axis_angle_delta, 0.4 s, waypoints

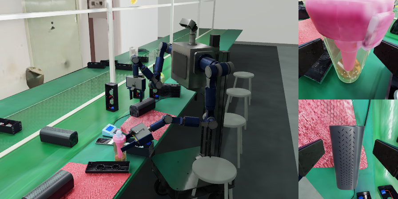R 338 -221 140, 0 -1 -100, 57 -82 0, 86. L 615 369 103, 93 0 -37, -1 -100 -1, 86. Camera 953 1735 884, -33 -88 -34, -94 35 0

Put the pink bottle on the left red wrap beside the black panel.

right gripper: 8.6
left position: 0.9 0.0 -0.2; rotation: -0.70 0.35 0.62 0.2; gripper: 4.9
